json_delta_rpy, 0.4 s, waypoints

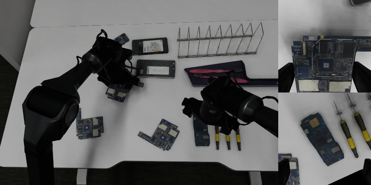R 247 -133 104, 4 -3 -100, -48 -88 1, 93. L 397 158 46, -2 3 -100, -30 -95 -2, 74. Camera -4 4 858, 41 9 -91, 4 -100 -8

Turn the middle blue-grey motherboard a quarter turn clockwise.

{"right": {"position": {"x": 0.1, "y": 0.1, "z": 0.1}, "rotation": {"roll": -0.1, "pitch": 0.1, "yaw": 0.1}, "grip": 0.94}, "left": {"position": {"x": 10.3, "y": -5.8, "z": -27.0}, "rotation": {"roll": -1.8, "pitch": -1.4, "yaw": -13.1}, "grip": 0.63}}
